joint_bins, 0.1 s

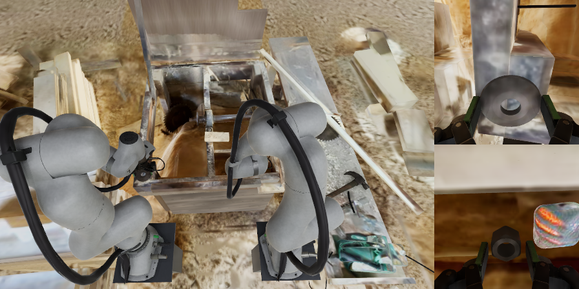R joints 22 28 0 -153 13 181 8, 364 -178 34, 0 0 -100, 6 -100 0, 53. L joints 32 3 -21 -167 40 167 -33, 319 346 124, -1 12 -99, 14 -98 -12, 78. Camera -158 -31 1224, 50 0 -86, -1 -100 -1

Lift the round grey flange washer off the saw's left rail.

128 128 128 128 128 128 128 147 128 128 128 128 127 128 128 105
